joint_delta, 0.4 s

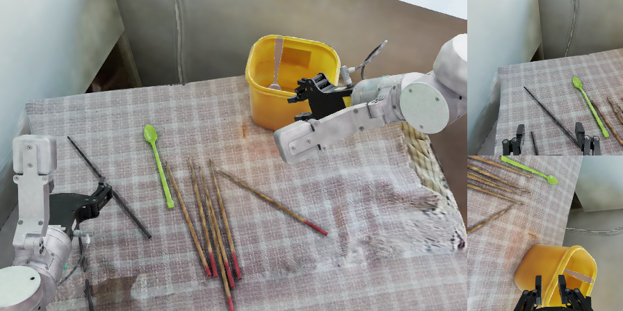R joints 71 48 -79 -95 1 16 44, 533 -106 183, 46 45 -76, 75 27 61, 22. L joints 5 23 1 -125 -33 62 13, 468 241 146, 81 -9 -58, -13 -99 -3, 70. Camera 140 52 853, 44 -6 -90, -14 -99 0

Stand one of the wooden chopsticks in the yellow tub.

R225608610382809627250501
